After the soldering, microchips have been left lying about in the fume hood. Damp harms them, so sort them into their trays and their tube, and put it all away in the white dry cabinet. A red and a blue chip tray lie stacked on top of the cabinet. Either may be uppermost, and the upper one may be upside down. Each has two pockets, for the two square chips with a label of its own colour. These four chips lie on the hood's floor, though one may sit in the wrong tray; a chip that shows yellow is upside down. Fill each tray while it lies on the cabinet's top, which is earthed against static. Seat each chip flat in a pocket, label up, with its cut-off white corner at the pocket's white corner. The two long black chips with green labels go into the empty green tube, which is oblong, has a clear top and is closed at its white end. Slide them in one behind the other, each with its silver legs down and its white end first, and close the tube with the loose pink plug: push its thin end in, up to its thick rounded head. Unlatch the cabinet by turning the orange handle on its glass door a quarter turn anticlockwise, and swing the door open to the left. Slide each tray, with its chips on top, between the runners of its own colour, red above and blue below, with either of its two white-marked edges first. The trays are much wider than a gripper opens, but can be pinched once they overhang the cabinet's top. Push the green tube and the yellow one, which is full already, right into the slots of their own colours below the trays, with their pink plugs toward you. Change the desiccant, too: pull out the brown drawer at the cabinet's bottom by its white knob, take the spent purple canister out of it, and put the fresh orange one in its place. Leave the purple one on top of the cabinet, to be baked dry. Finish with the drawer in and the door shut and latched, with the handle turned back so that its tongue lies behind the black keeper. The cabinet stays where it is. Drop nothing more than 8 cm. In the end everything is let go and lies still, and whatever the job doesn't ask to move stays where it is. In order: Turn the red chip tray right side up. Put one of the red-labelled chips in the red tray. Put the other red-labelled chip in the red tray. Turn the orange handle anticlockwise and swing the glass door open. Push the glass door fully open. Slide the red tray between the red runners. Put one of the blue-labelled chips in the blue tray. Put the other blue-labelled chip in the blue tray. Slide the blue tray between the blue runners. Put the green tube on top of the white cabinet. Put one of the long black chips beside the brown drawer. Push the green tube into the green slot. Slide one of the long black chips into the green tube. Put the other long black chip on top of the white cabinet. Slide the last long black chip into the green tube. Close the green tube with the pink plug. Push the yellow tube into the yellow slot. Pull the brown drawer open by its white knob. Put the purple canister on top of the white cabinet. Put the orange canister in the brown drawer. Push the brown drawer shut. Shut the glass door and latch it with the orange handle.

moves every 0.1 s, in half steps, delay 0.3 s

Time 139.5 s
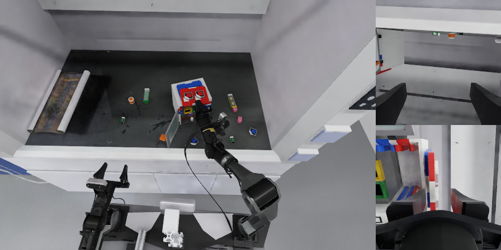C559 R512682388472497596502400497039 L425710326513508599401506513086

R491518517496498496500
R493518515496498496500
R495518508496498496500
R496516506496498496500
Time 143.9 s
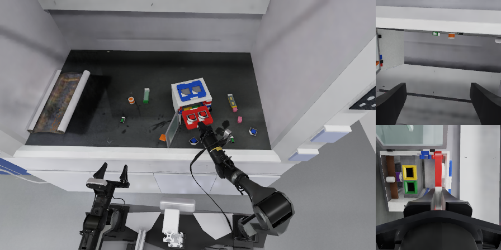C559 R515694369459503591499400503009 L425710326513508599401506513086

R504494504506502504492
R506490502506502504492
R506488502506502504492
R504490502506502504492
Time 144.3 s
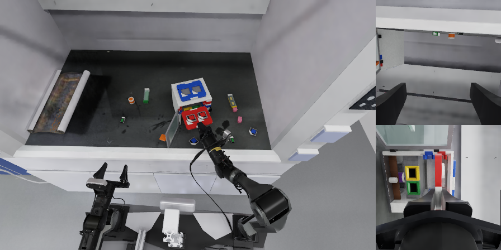C559 R515696369459503591499400503009 L425710326513508599401506513086

R504490502506502504492
R504490500506502504492
R504494500
hold
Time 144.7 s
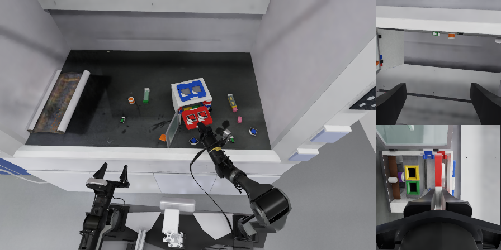C559 R515695370459501591500400501009 L425710326513508599401506513086

hold
hold
hold
hold
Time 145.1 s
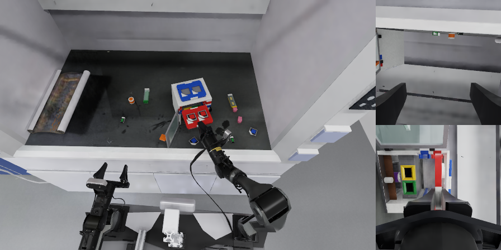C559 R515694370459499591500400499009 L425710326513508599401506513086

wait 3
R500500502
R498502502
R497502508
R497500512
R497496512
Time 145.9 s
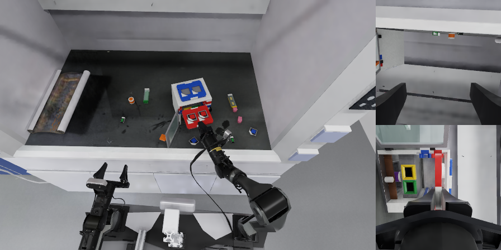C559 R515695370460499591501400500009 L425710326513508599401506513086

R495488510
R495486508
R494486506
R496488504
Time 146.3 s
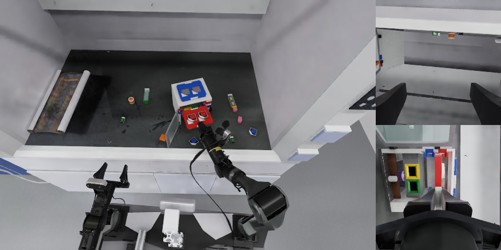C559 R516697371460501592500400501009 L425710326513508599401506513086

R496488502
R496488502
R496488502
R496488502
R498492502
R498496500
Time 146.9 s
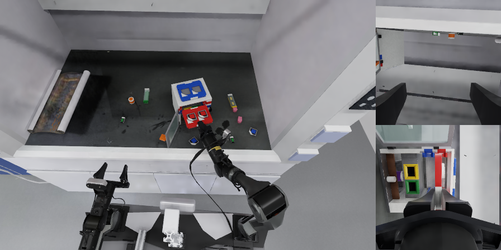C559 R515696371460500592500400500009 L425710326513508599401506513086

hold
hold
hold
R498500502
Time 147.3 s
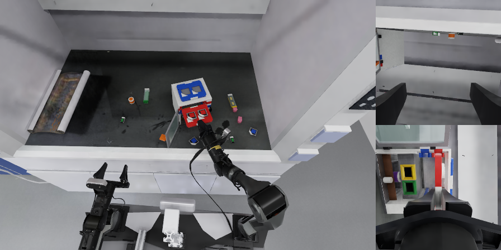C559 R515695372460499592501400499009 L425710326513508599401506513086

R498500504
R497498510
R497500514
R497504514
R497504514
R495504516
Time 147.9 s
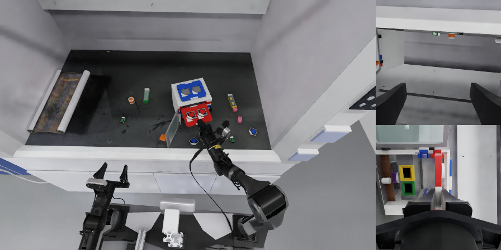C559 R514694373460499592501400499009 L425710326513508599401506513086

R497504516
R497502516
R497500516
R497498514
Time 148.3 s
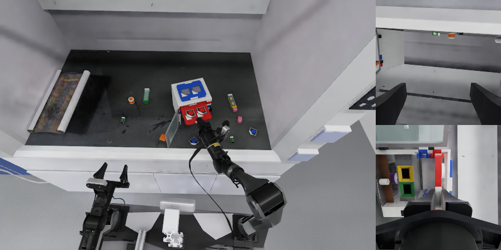C559 R514694375460499591501400499009 L425710326513508599401506513086

R497498514
R497496516
R497496514
R497496514
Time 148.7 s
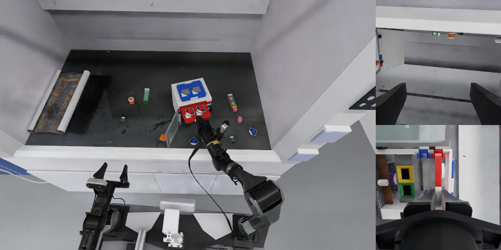C559 R513695378460500591500400500009 L425710326513508599401506513086

R497496516
R497496514
R497496514
R497494514
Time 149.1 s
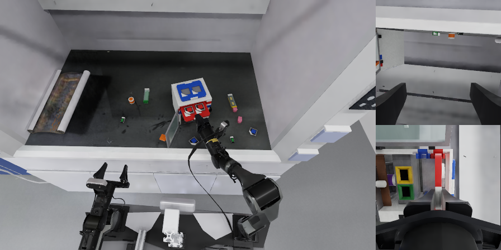C559 R512695380460500591500400500009 L425710326513508599401506513086

R497494514
R497494514
R497492514
R499492512
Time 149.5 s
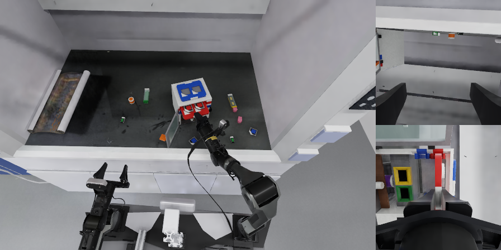C559 R511694383460500591500400500009 L425710326513508599401506513086

R499492514
R497492514
R497490514
R497490514
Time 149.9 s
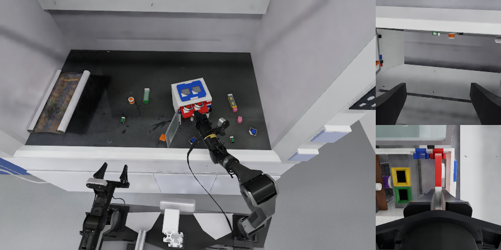C559 R511694385460500591500400500009 L425710326513508599401506513086

R497490514
R499490512
R499488512
R497488512
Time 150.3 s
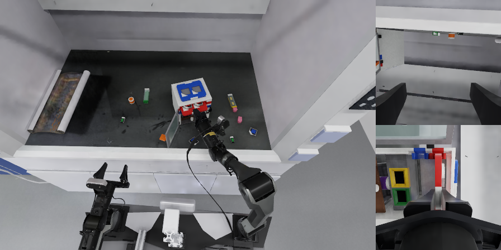C559 R510694388460501591500400501009 L425710326513508599401506513086

R497488512
R499486512
R497486512
R499486512
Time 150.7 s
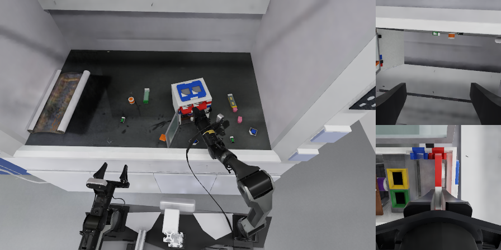C559 R509694390460501592500400501009 L425710326513508599401506513086

R499484512
R497484512
R499484510
R497482512
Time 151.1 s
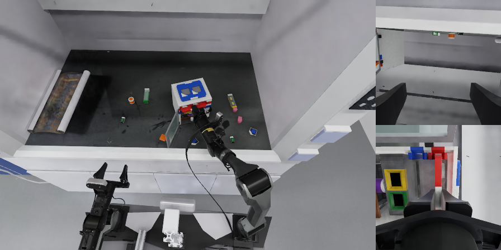C559 R508694393460501591500400501009 L425710326513508599401506513086

R497482512
R499482510
R499480510
R497480512
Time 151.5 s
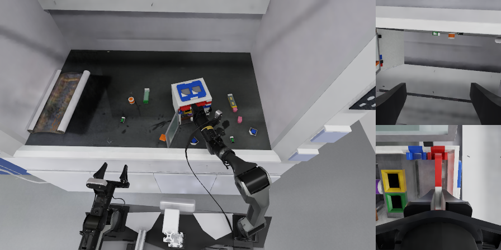C559 R508694395460501592500400501009 L425710326513508599401506513086

R499480510
R499480508
R498480506
R498480506
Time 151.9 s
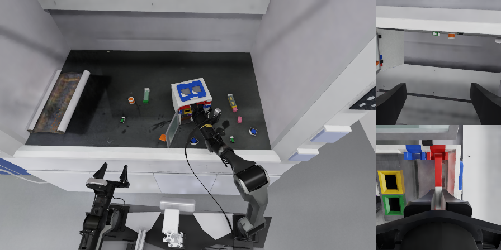C559 R507694397460501592500400501009 L425710326513508599401506513086

R498480506
R498480506
R500480506
R500500500500500500492
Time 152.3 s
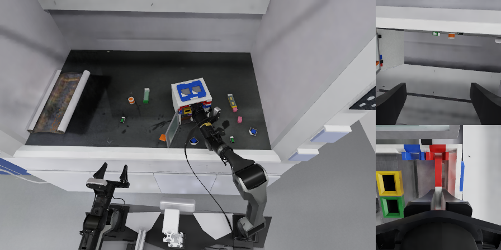C559 R506694399460501592500400501009 L425710326513508599401506513086

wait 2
R500498498
R502498496
R502498494
R502498494
R502498494500500500518
R502498494500500500518
R502498496500500500513
R502492496
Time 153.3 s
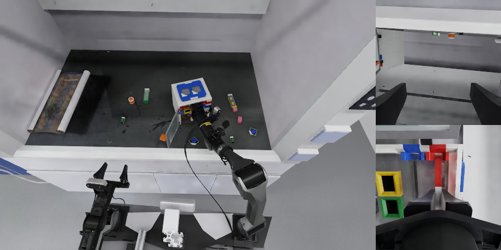C559 R506694399460501591500400501012 L425710326513508599401506513086

R502492496
R502492496
R502492496
R503498488
R505502480500500500500
R511502459
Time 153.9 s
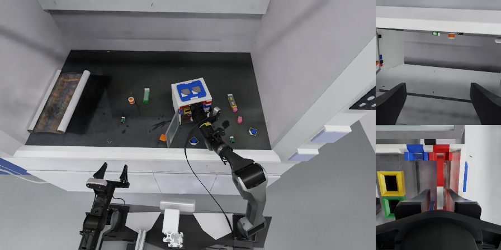C559 R506695399460502591499400502025 L425710326513508599401506513086

R514504441
R514508435497498492500
R512514439499498486500
R505526456500496474500
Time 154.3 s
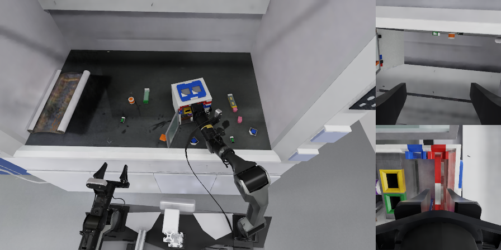C559 R508694393459501591499400501025 L425710326513508599401506513086

R500538466502494464500
R492548474503490456500
R490552477503488452500
R493556478503490450507
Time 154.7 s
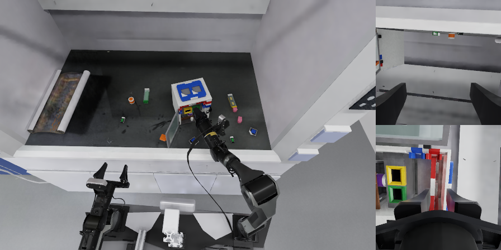C559 R510692384457501590491400497025 L425710326513508599401506513086

R499560480501490450507
R501562480501490450522
R503564480501490450519
R503566478501490450512
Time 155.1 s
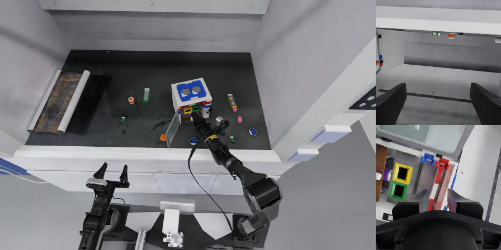C559 R509695380451505587468406487032 L425710326513508599401506513086

R505566480501490450500
R507566480503490450500
R509566479503490450500
R511568479503490450500
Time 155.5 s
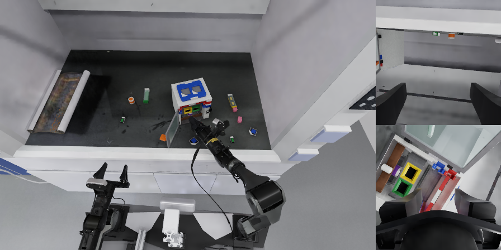C559 R508698375446512584448418478053 L425710326513508599401506513086

R511568479501490450500
R513570479501490452500
R515572479501490452500
R516572477501490452500
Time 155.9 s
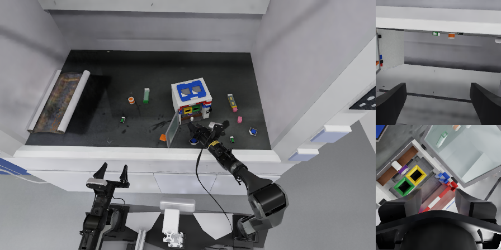C559 R508702371443518580431436466053 L425710326513508599401506513086

R518572477501490452500
R521572479501490452500
R523574478501490452500
R523574478501490454500
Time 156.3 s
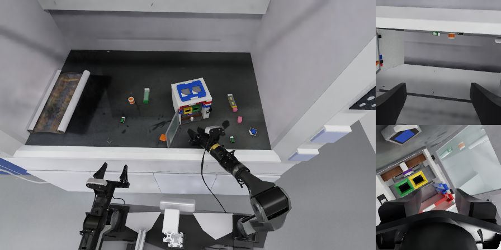C559 R509706366441525576422457454053 L425710326513508599401506513086

R525572480499492458500
R523566486496496466500
R523562490494498470500
R522560493492500474500
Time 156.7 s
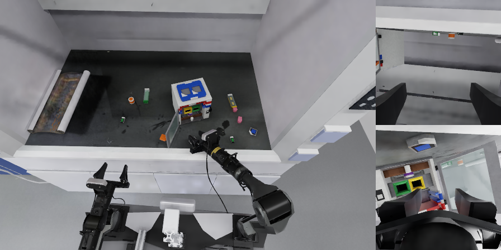C559 R510710362440532573420480443053 L425710326513508599401506513086

R524560492490500475500
R524562492490500475500
R522558497489504481500
R522558497489504483500
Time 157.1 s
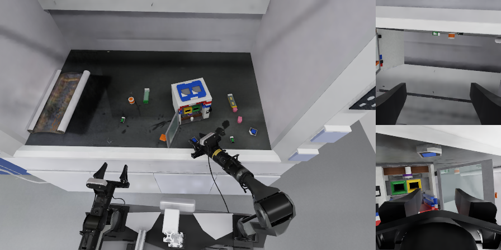C559 R511712359439535571422492438053 L425710326513508599401506513086

R524558496489504483500
R522554499487506485500
R520552501485508489500
R518550505483510491500
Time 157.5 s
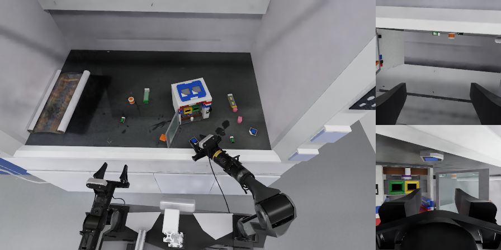C559 R512714358439538570424500435053 L425710326513508599401506513086

R518550505483510493500
R518550505483510493500
R516548503483510493500
R514544503486508495500
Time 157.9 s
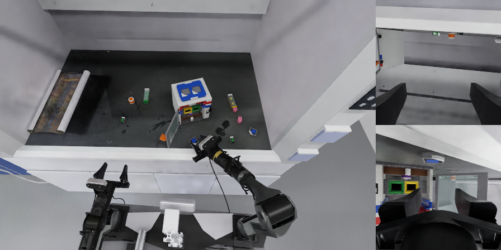C559 R512714358440538570425502434053 L425710326513508599401506513086

R510534501488506497500
R504520502492504499500
R502510502
hold
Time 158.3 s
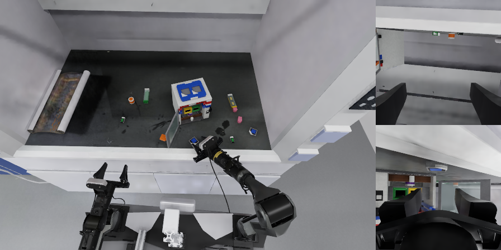C559 R514719358443544570423501436053 L425710326513508599401506513086

hold
hold
hold
hold
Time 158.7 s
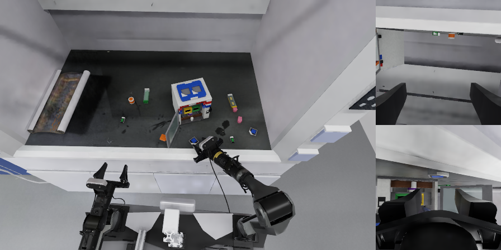C559 R515720358444545570422501437053 L425710326513508599401506513086

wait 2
R494500506502498502500
R491500515
R482506525
R476504532
R480498525506498502500
R482496523506498502500
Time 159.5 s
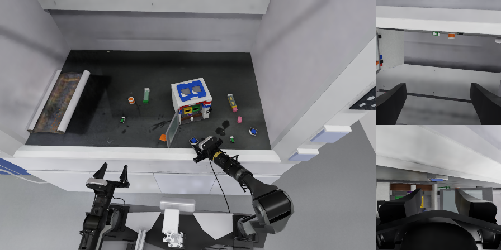C559 R514723359444547569422499438053 L425710326513508599401506513086

R481496521508498501500
R481496519508498501500
R485492515508496501500
R487490513508496501500
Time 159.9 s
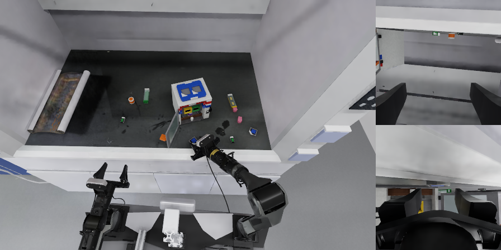C559 R511726362445547569422499438053 L425710326513508599401506513086

R489492513508496501500
R489494513508498501500
R491492511508498503500
R493492509506498502500
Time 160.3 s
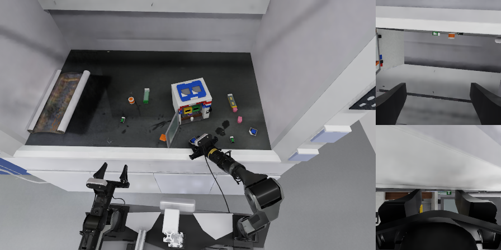C559 R510728364445548568422499437053 L425710326513508599401506513086

R492492505506496500500
R494490504506496500500
R496490502506496500500
R496490502506496500500
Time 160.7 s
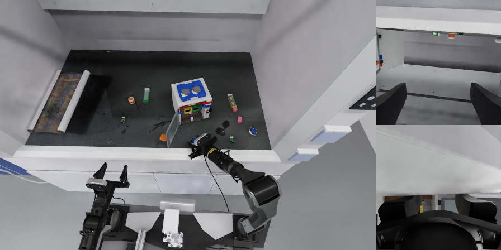C559 R509728365444546569422498438053 L425710326513508599401506513086

R496490502506496500500
R496490502506498500500
R498490502
R498492500
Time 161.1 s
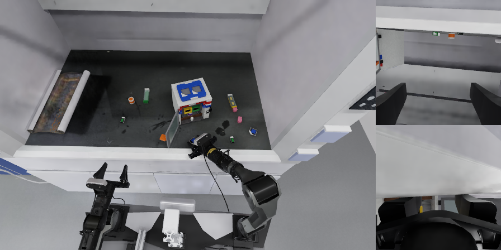C559 R509728365444546569422498438053 L425710326513508599401506513086

R498492500
R498494500
R500494500
R500494500
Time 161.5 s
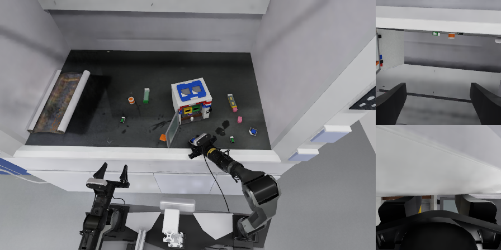C559 R509728365443545569423500436053 L425710326513508599401506513086

hold
hold
R500498500500500500460
R500498500500500500460
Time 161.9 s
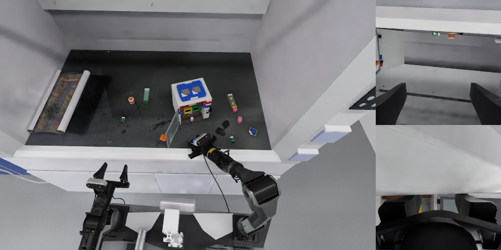C559 R509728365443545569423500437053 L425710326513508599401506513086

R500498500500500500462
R500498500500500500464
R500498500500500500464
R500498500500500500464
